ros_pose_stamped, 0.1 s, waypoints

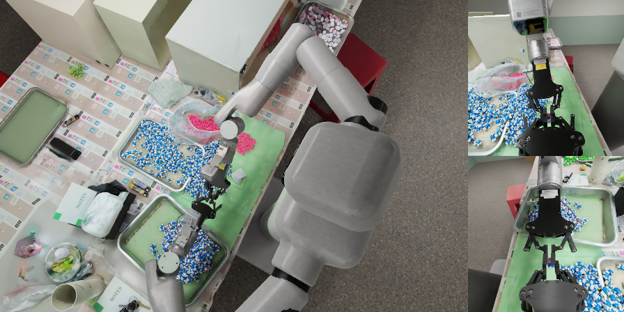R 286 77 101, -12 79 -60, 99 8 -9, 17. L 285 92 128, 1 -95 -31, -100 -1 0, 6. Camera 147 189 1106, 14 -26 -96, -88 -48 0
right_pose: {position: {x: 0.2862, y: 0.0774, z: 0.1014}, orientation: {x: -0.622, y: -0.644, z: -0.270, w: 0.355}}
right_gripper: {position: 0.0173}
left_pose: {position: {x: 0.2847, y: 0.0922, z: 0.1281}, orientation: {x: 0.575, y: -0.568, z: 0.419, w: 0.414}}
left_gripper: {position: 0.0057}

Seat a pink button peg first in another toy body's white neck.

right_pose: {position: {x: 0.2859, y: 0.0775, z: 0.1023}, orientation: {x: -0.624, y: -0.643, z: -0.271, w: 0.352}}
right_gripper: {position: 0.0110}
left_pose: {position: {x: 0.2836, y: 0.0927, z: 0.1244}, orientation: {x: 0.576, y: -0.568, z: 0.418, w: 0.414}}
left_gripper: {position: 0.0018}
